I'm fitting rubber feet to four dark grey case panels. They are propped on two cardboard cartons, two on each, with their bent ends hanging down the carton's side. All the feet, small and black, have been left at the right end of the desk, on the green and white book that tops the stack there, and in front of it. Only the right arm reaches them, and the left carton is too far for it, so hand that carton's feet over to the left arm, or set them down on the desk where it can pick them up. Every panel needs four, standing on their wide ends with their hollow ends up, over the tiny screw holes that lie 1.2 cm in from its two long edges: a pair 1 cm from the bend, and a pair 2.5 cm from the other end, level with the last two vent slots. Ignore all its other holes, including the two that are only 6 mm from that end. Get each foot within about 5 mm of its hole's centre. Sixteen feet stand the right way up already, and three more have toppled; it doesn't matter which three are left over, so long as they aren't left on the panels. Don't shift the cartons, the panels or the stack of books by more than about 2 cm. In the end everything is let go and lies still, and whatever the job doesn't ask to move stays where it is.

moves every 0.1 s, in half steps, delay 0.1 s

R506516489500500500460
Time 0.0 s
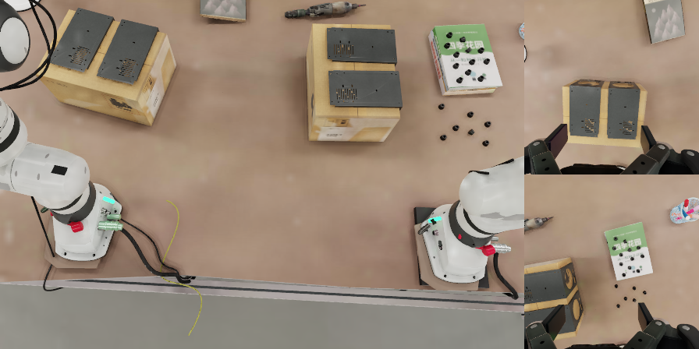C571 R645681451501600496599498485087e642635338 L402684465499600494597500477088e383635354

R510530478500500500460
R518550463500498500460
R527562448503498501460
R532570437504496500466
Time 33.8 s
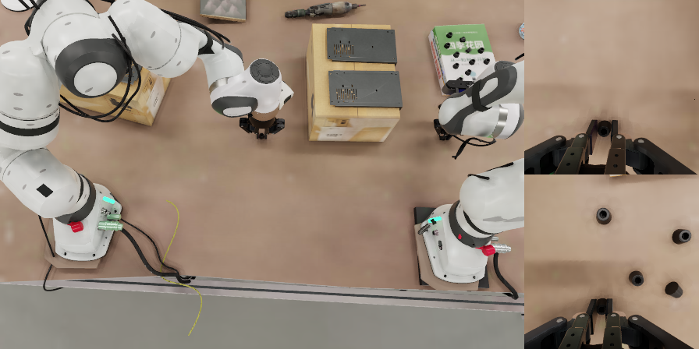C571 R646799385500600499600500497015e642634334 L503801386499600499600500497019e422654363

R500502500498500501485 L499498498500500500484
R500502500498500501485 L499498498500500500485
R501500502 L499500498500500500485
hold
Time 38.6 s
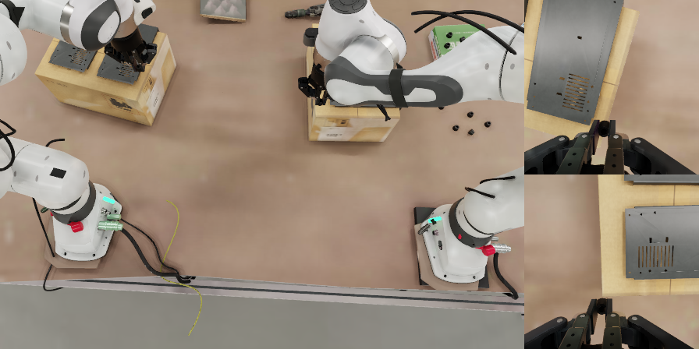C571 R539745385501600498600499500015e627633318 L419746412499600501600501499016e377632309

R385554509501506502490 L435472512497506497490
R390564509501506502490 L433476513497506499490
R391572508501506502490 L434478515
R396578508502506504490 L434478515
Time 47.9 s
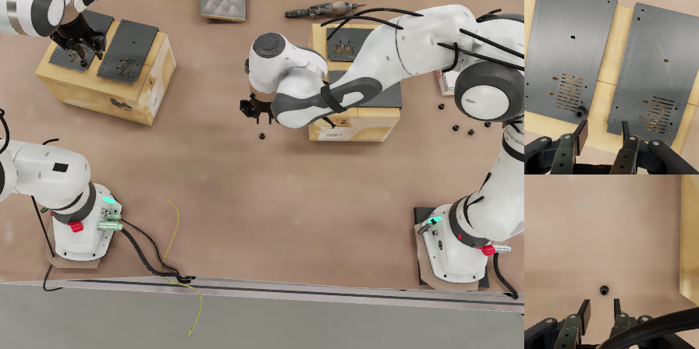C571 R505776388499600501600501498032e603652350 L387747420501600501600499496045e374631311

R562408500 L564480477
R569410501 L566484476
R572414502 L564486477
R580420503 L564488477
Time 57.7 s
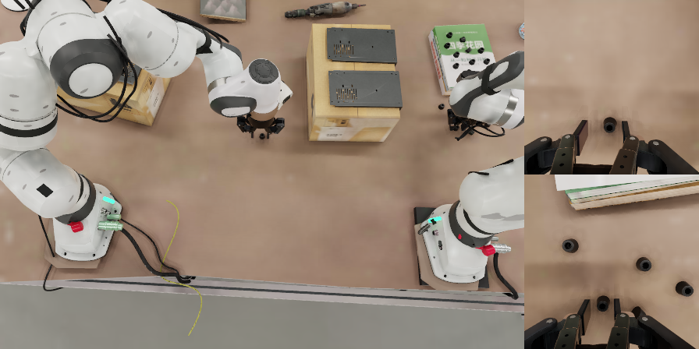C571 R657799393500600501600500497032e644636338 L502800386499600500600501497045e421653362

R503504503 L509510500
R505502502 L507506501
R503498501
hold
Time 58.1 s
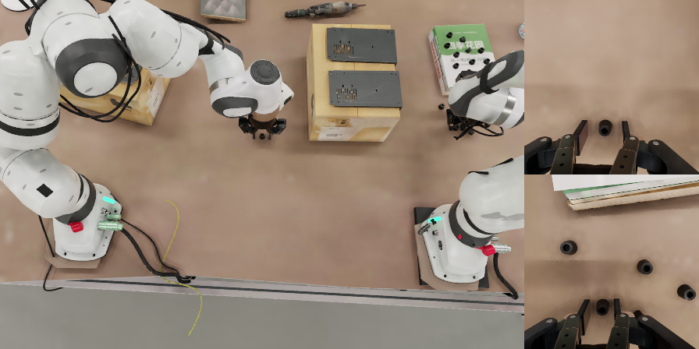C571 R657800394500600500600500497032e644636340 L504801386500600499600500497045e422654363

L498496501
L497496499
L497496499
L497496499
L496496500
L496496500
L496496500
L496496500
L496496500
L496496500
L496496500
L496496500
R498500496 L496498500
R500500496 L496498500
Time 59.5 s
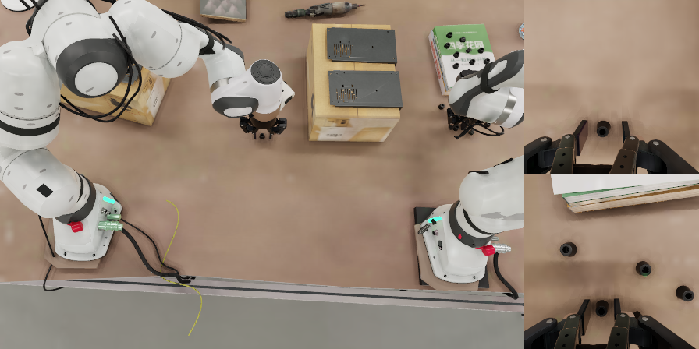C571 R657800394500600501600500497032e645636340 L504801386500600500600500497045e422654363

R499500494 L495500498
R500500496 L495500498
L497500497
hold
hold
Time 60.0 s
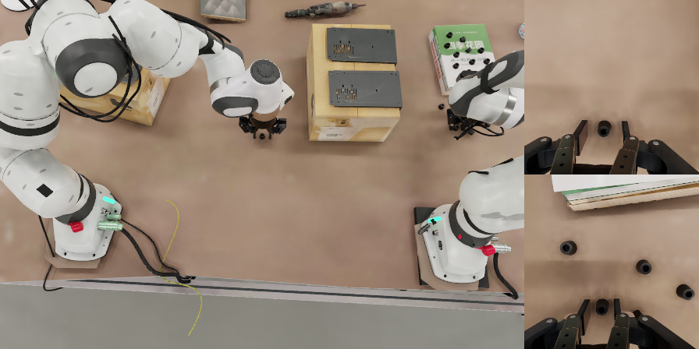C571 R657800394500600500600500497032e645636340 L504801386500600500600500497045e422654363

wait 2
R500500500497500499467 L500500500500498500460
R500500500497500499467 L500500500500498500460
R500500500498502501469 L500500500500500500460
R500500500500504500479 L500500500500500500469
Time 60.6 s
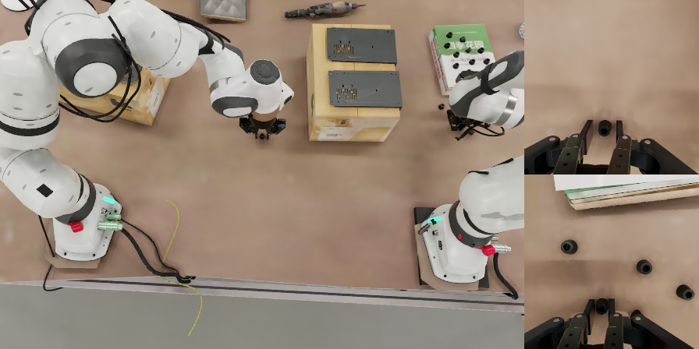C571 R657800393500600500600500499018e645636339 L504801386500600500600500497027e422654363

R500500500500504500484 L500500500500500500479
R500500500500504500484 L500500500500500500485
R498500501500502500484 L500500500500500500485
L500500500500500500485
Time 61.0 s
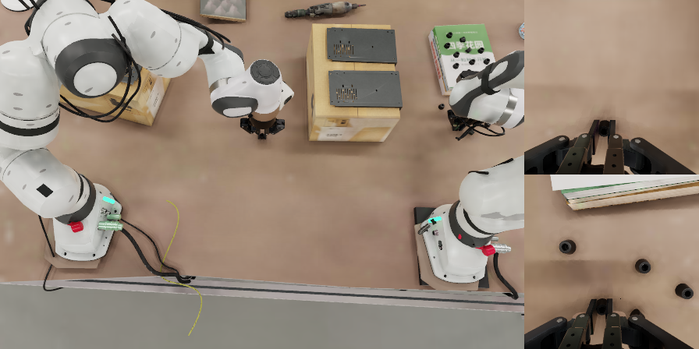C571 R657799393500600500600500497016e645636339 L504801386500600500600500497016e422654363

hold
hold
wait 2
R496482500 L496484500
R494462501 L492468502
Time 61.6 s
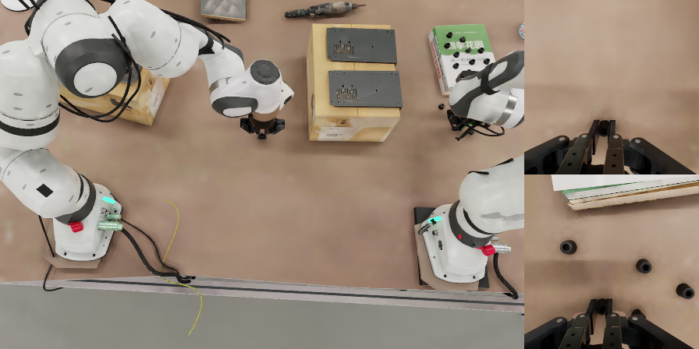C571 R657799393500600500600500497016e645636338 L503801386500600500600500497016e422654363

R485436500 L480448505
R474416501 L468432508
R454394497 L447418514
R437380492 L429410517
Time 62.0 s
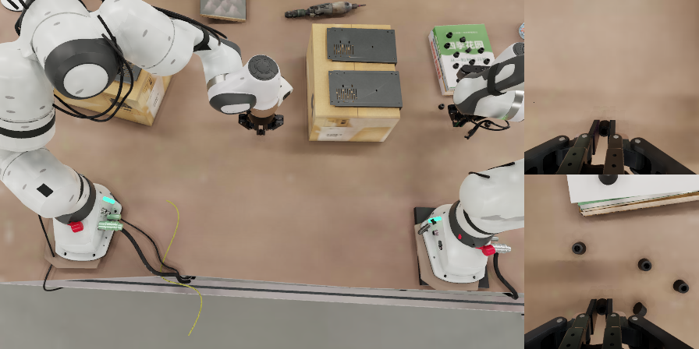C571 R655792394500600498600500497016e645633329 L502795388500600501600500498016e418650360

R420374489 L411408521
R411374488 L402410521
R415392487 L405422518
R422408488 L414432513
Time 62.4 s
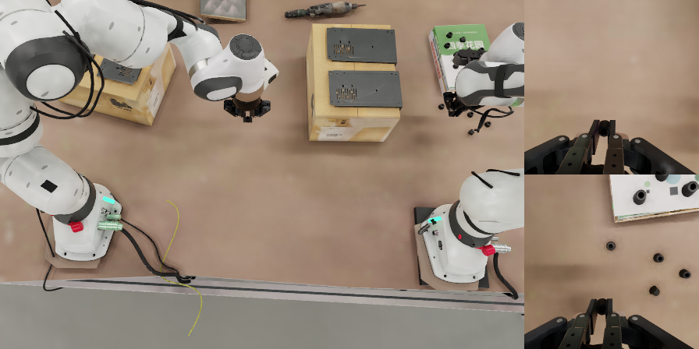C571 R643775394499600498600501497016e644631308 L491782392500600501600500499016e408642354

R429424489 L423442509
R428434491 L429448509
R425438495 L430450510497504499490
R423440500 L433450511
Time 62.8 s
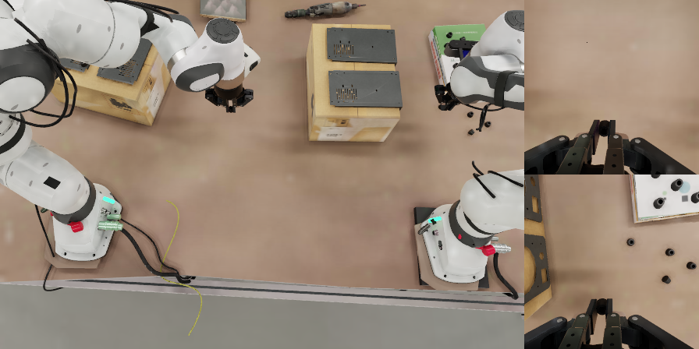C571 R632763392500600500600500497016e644634293 L479774396499600501600501499016e400636346

R420440504 L431450512
R417444507 L432450514497506499490
R417446507 L432452514497506499490
R411452508 L431452517
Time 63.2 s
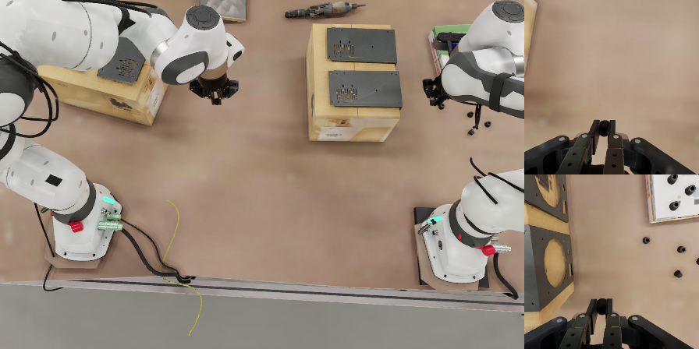C571 R621754391500600500600500497016e645635287 L469767398499600501600501499016e394632337

R409456507 L430454519
R407462508 L430456519
R404468507 L430456519
R400474508 L430456519
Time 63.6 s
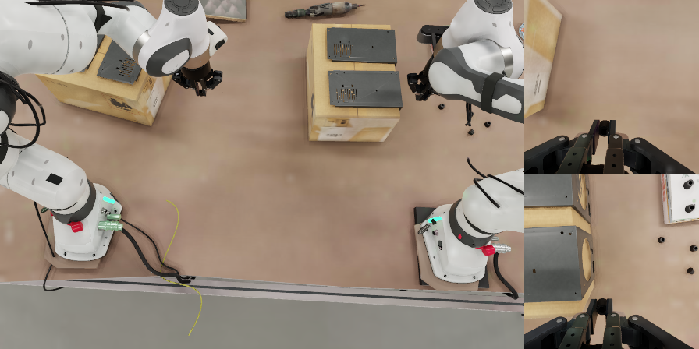C571 R608747391500600501600500497016e646636286 L459761402499600501600501499016e389631330

R399480509 L431458518
R395488511 L431458517
R393494512 L431460517
R391498513494500501490 L432462516
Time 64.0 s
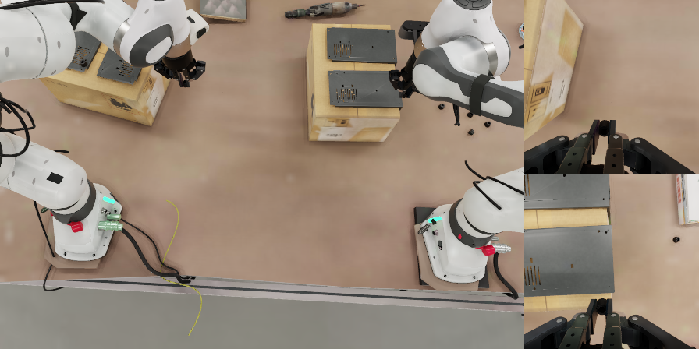C571 R595743390500600503600500497016e645635288 L448755405499600501600501499016e384630323

R389502512494500501490 L431464517
R386506511494500501490 L429466517
R387510508493500499490 L429468517
R384514507494500501490 L427472518
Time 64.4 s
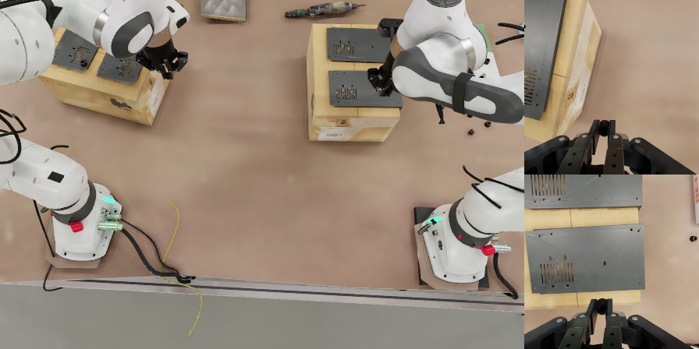C571 R581741390500600503600500497016e642633293 L437750408499600501600501499016e380630317

R383516508494500501490 L427474518
R383518510494500501490 L427476518
R382520511 L423480520
R380524511 L420482522
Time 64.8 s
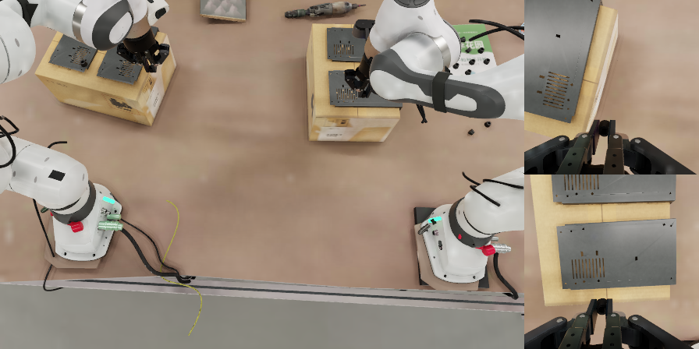C571 R567741389501600502600499497016e637632300 L427746411500600500600500499016e377631312

R382526511 L418484522
R382528512 L416486523
R380532511 L413488522
R381534513 L413490522499506503490
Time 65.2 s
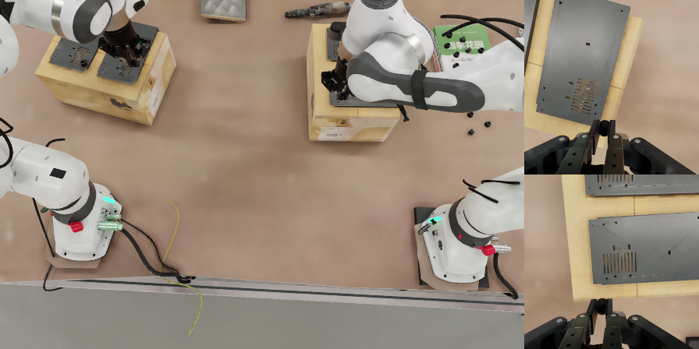C571 R553742388501600501600499497016e632632309 L415744414501600500600499499016e376632310

R378540512 L413492522499506503490
R377544510 L412492523499506503490
R377548510 L414494524499506503490
R379556510 L412496523499506503490
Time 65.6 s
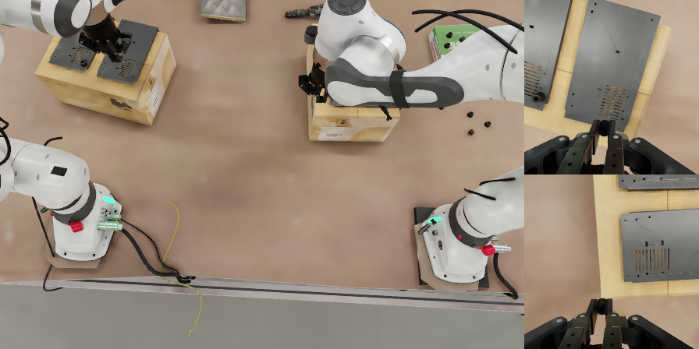C571 R540745387502600501600498497015e627633319 L403743417501600500600499500016e375632308

R381562509 L412496523499506503490
R383566508496498506490 L413496522499506503490
R386576506496500506490 L412498523499506503490
R390584505496500506490 L411500526500506504490
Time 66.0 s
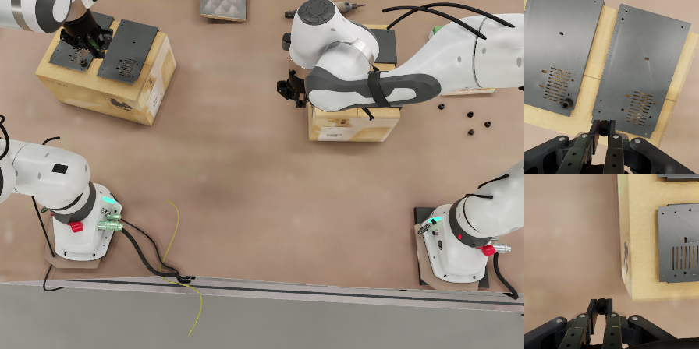C571 R527751386503600501600497497015e620636329 L392743419502600500600498500016e374632308

R396588504496500506490 L411500528500506504490
R404596502495498504490 L413504531500506504490
R411602503495500504490 L413508536499506503490
R417606507496500506490 L413510540499506503490
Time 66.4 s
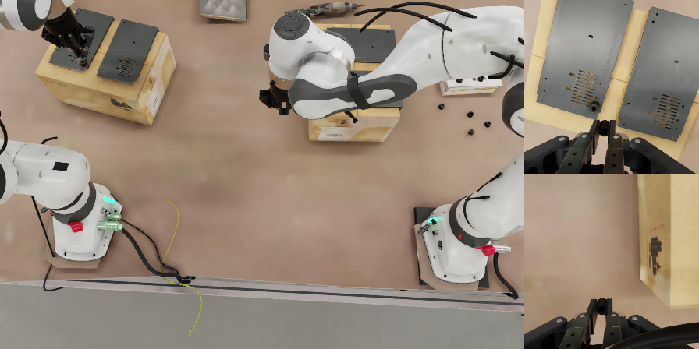C571 R516760385503600501600497497015e613641339 L380743420502600500600498500016e373632308

R426612508496500506490 L410516544500506504490
R434616506498500505490 L407522547500506504490
R441616505 L409526546498506505490
R447614505498500505490 L415532546498506505490
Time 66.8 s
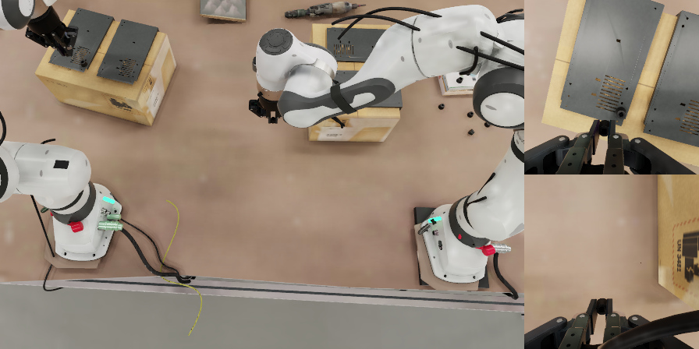C571 R510773385503600501600497497015e606648347 L369745422502600500600498500016e373631311

R453606504496500506490 L423534544498506505490
R460592505496500506490 L435534541498506505490
R465580505498500505490 L446534536498506505490
R469570503 L454532534498506505490
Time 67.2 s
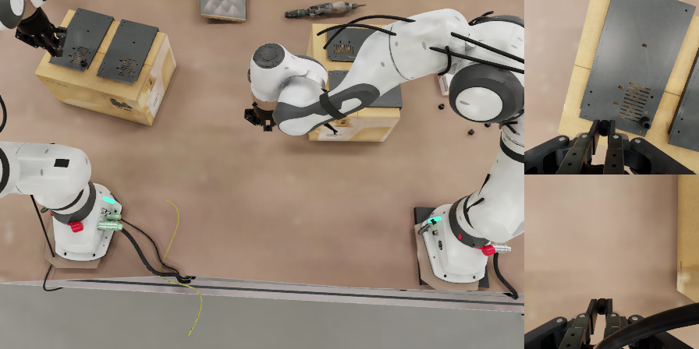C571 R507785385503600500600497497015e600654351 L360749425502600500600498500016e373631317

R470560503 L460528532500508504490
R472554502499498507490 L465524529500508504490
R474548501499498507490 L469522528500506504490
R475546503 L471520524500506504490
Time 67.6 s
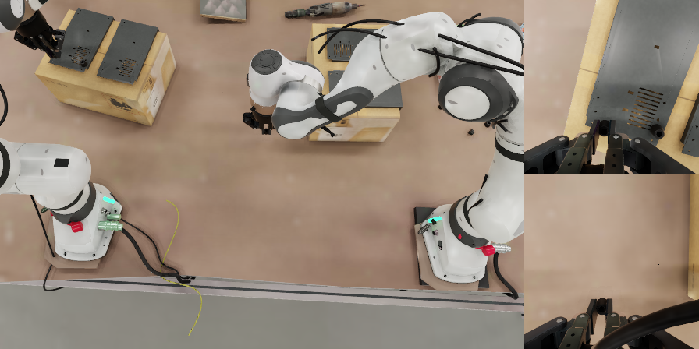C571 R506791385503600500600497497015e598657353 L357753426502600500600498499016e372630321

R477546502 L473520523500506504490
R477544502 L475520522499506503490
R478544501 L477520522499506503490
R478542499 L479520521499504503490
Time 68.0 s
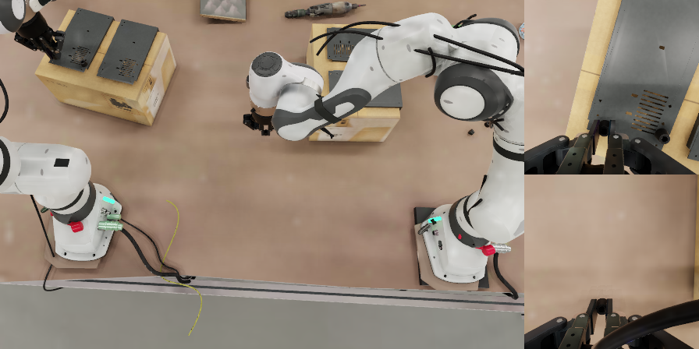C571 R506794386502600500600498497015e597659354 L356755426502600500600498499016e372630323

R478536499 L479516521
R478532499 L481512520
R478528501 L481508520
R478528501 L483506521
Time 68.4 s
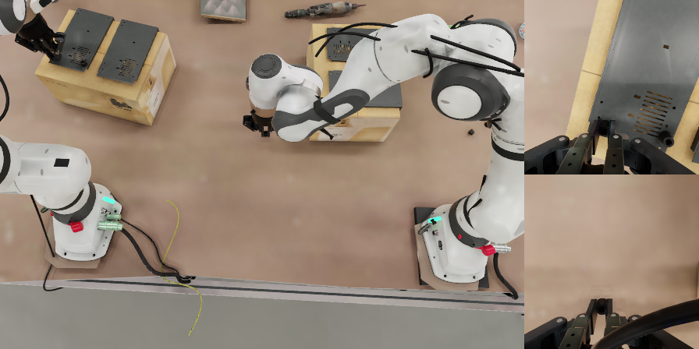C571 R505795385502600500600498497015e596660355 L356756426501600499600499499016e372630324

R483526501 L483506521
R487520500 L484506518
R494510501 L490504516
L496502511
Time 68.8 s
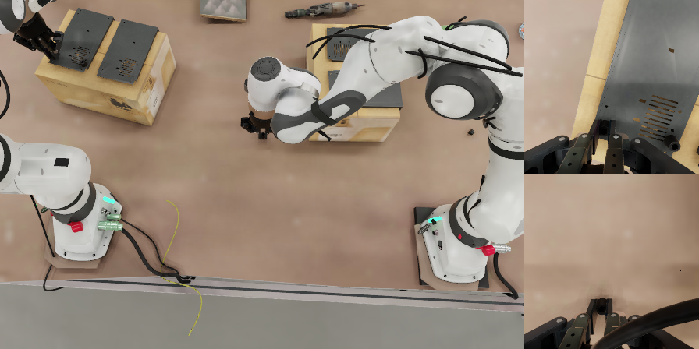C571 R503799385500600500600500498015e595662356 L354757428501600500600499498016e372630326

R500494500 L501500506
R502492499 L504498500
R504494498 L504498498
R504494498 L503498497
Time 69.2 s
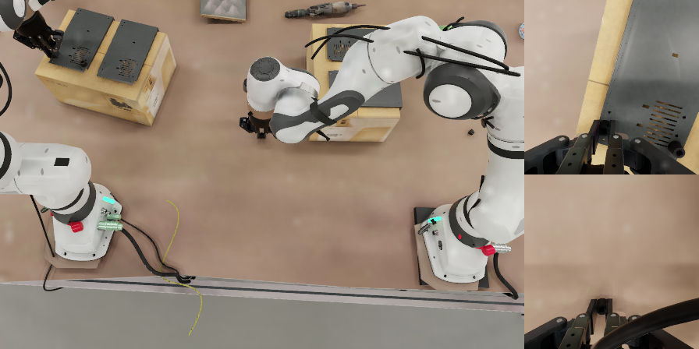C571 R502799386500600500600500497015e594663357 L353758429500600499600500497016e373630328

R505496497 L503498497
R506496499 L503498497
R506496499 L503498497
R506496499 L505498496
R505496497 L505498496
R505496497 L505498496
R505496497 L503498497
R505498497 L503498497
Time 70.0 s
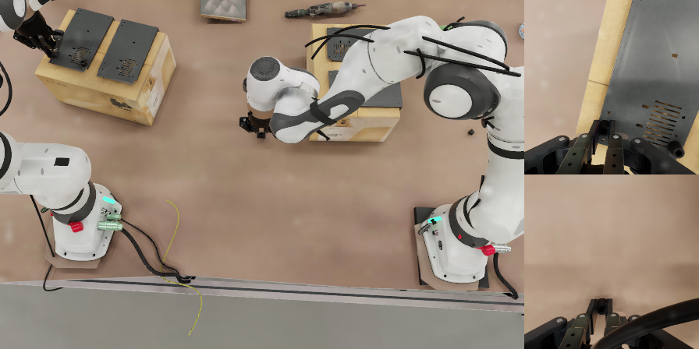C571 R502799386499600500600501497015e594663357 L354758429500600499600500497016e373630328

R507500497 L502498495
R505500497 L502498495
R504500498 L502498495
L502500495
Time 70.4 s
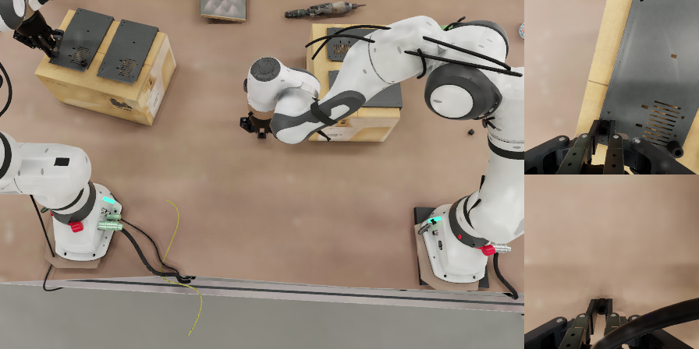C571 R503799386500600500600500498015e595662356 L354757430500600500600500497016e373630328

L502500495
hold
hold
hold
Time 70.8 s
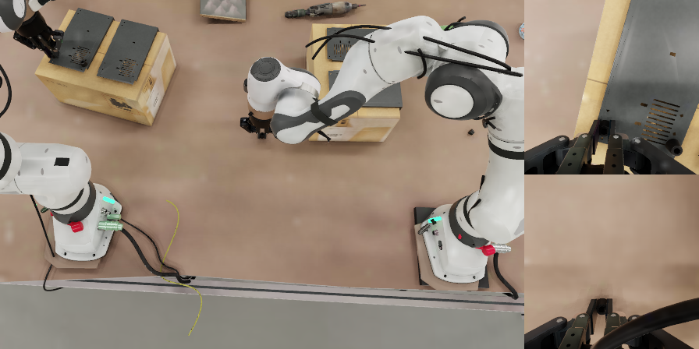C571 R503798385500600500600500498015e595662356 L354757429500600500600500497016e373630327

hold
hold
R500500500499500498528 L498500501500500500529
R500500500499500498528 L498500501500500500529
R498500501500500500527 L498500501500500500529
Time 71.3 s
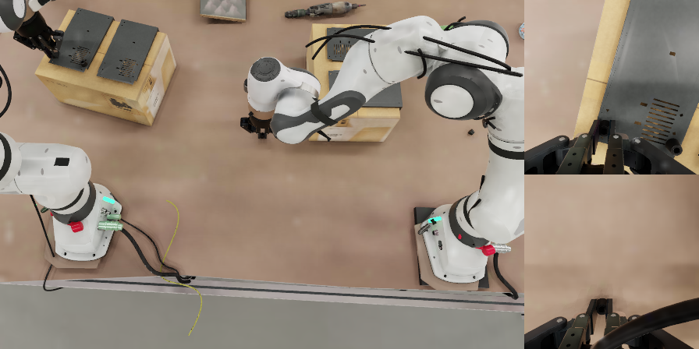C571 R503799385500600500600500498020e595662356 L354757429501600500600499497021e373630327

R496500502500500500519 L498500501500500500519
R496500502500500500511 L498500501500500500509
hold
hold
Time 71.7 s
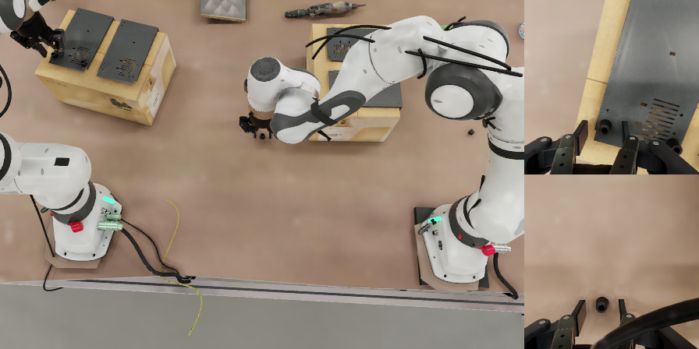C571 R503799385500600500600500498043e595662356 L354757429501600500600499497045e373630327

hold
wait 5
R500474500500500500489 L506480499
R503446501500500500489 L513458499
R507416501500502500491 L531446495
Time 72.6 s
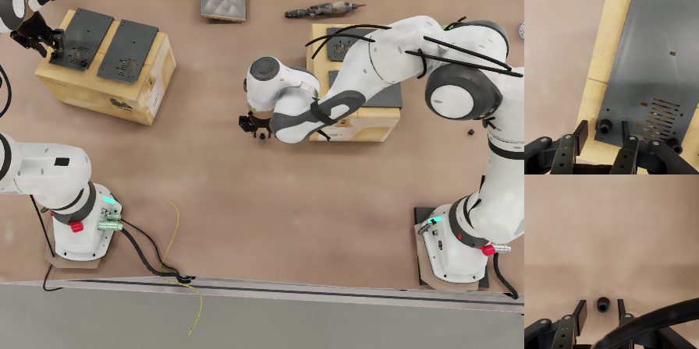C571 R503797386501600500600499497037e595661356 L354757429501600500600499497045e373630326

R513396499 L548438493
R517392499 L558442491
R530394499 L567452489
R542402500496494502500 L573462486
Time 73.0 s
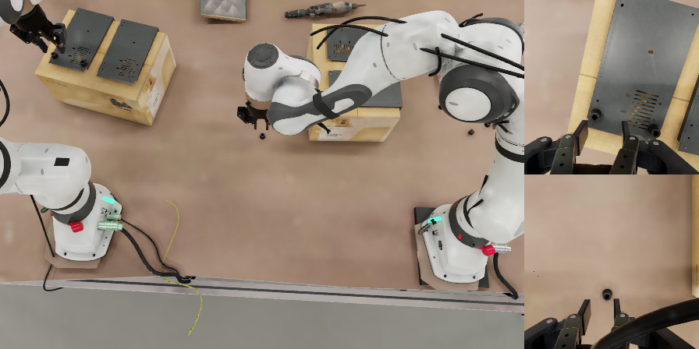C571 R502784387501600501600499495032e599656352 L359749427501600500600499496045e373630320

R549410502496494502500 L577472485
R559414504496494502500 L580480483
R565416503498494501500 L581486480
R567420502498494501500 L580490478
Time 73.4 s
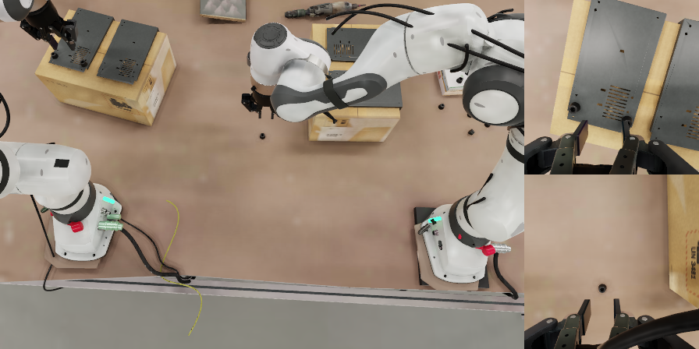C571 R506770389501600501600499495032e605649348 L369744426501600500600499496045e374631315

R575424505498494501500 L579492477
R582428506 L581494476
R586434509 L579494477
R593442510 L579496477
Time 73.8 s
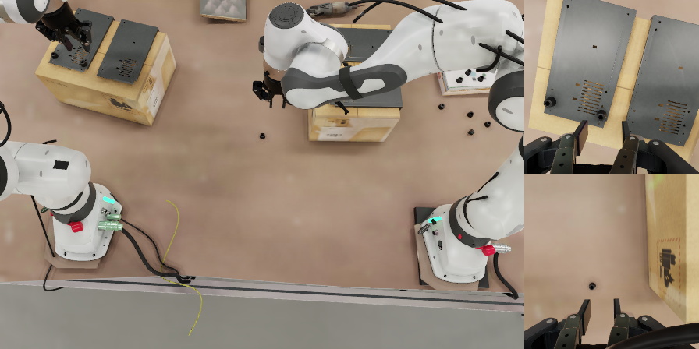C571 R514758392501600500600500495032e612642342 L380743424501600500600499496045e375631312

R597448510 L579498477
R596454508 L577498476
R602460510 L579500475
R606464511 L579502475
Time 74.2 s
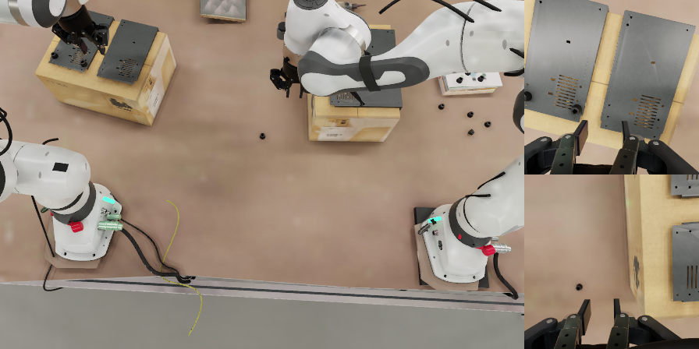C571 R526750395500600499600500495032e619637334 L391742421501600500600499495045e375631310

R606470511 L577502476
R611474512 L579504475
R613480512 L579506475
R611484511 L577508476
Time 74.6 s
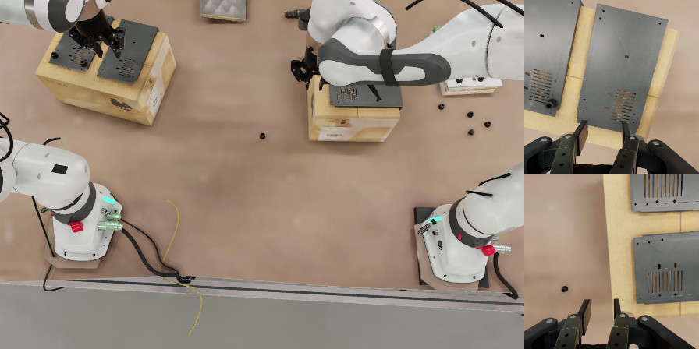C571 R539745397500600499600500495032e625634326 L402742418501600499600499495045e376632309

R612488508 L577510476
R613492507 L578512477
R611494506 L576514478
R613498505 L579516479
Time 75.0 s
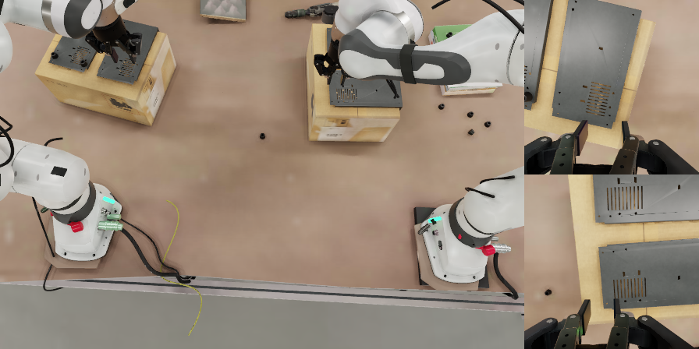C571 R553742400501600499600499495032e630632319 L412743414500600499600500495045e376632309

R614502503 L580520483
R611504502 L579522485
R612508499 L582526486
R611510497 L583528488
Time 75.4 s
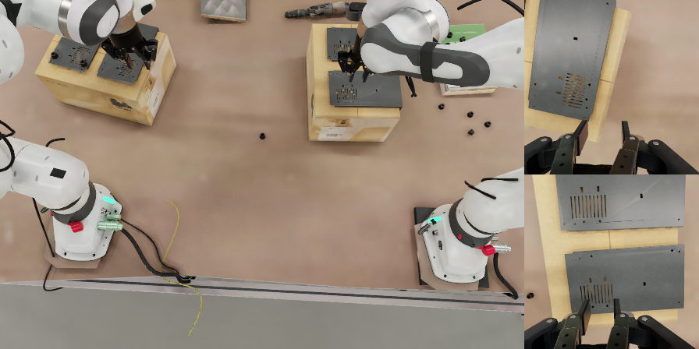C571 R568742401501600499600499495032e634631312 L422744410500600499600500495045e377632309

R607512497 L584528490
R607516497 L586530491
R607518497 L588530490
R605520498 L589528492
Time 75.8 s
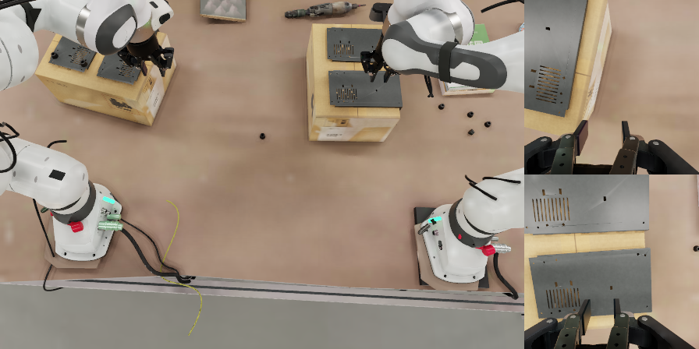C571 R582743402501600498600499495032e637631306 L432747407500600500600500496045e379631311

R605524498505496502500 L589530492
R606526500505496502500 L591530491
R602526501507496501500 L589532492
R605530502507494501500 L591534491
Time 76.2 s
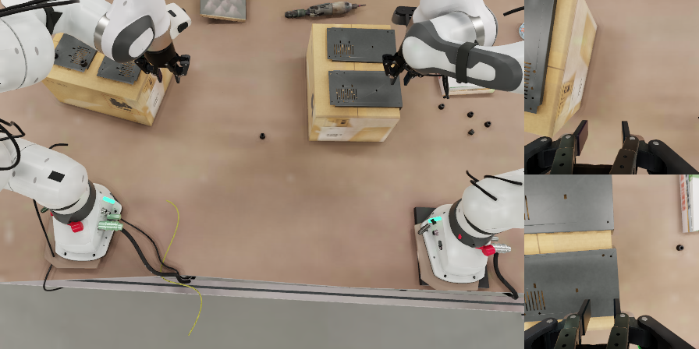C571 R596746401500600496600499495032e639632302 L441750404499600500600501496045e381631315

R605532504509494500500 L592534490
R605532504508494498500 L592534489
R606534502508494498500 L592536489
R608536501508494498500 L592538489
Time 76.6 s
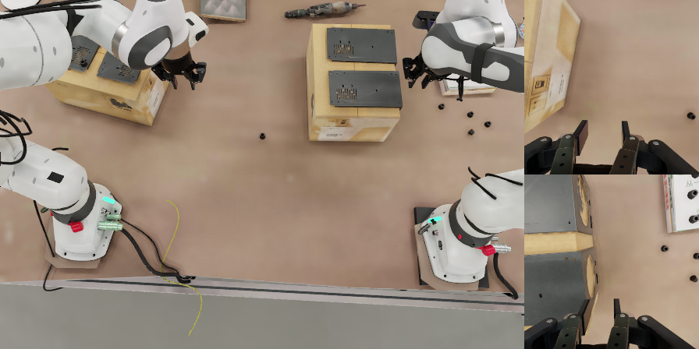C571 R610749401499600496600501495032e641632299 L451754401500600500600500496045e384630320

R606536500508494498500 L588540490
R606538500508494498500 L588542490
R606540500510494498500 L586542491
R603540499509494496500 L584542492
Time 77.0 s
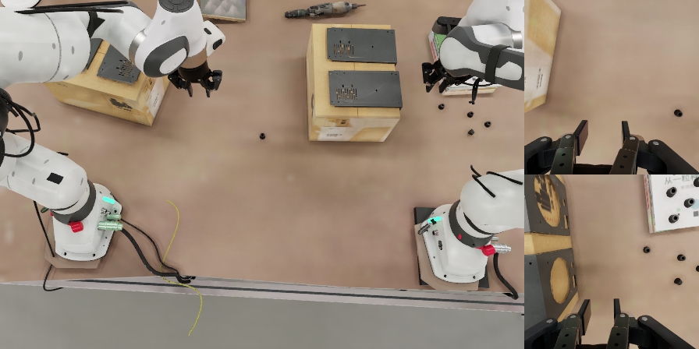C571 R623754400499600496600501494032e642632298 L461758398500600499600500497045e388631326

R603542499507494497500 L585544489
R602542497507494497500 L587546488
R600544498507494497500 L587546488
R601548500507494497500 L587548488
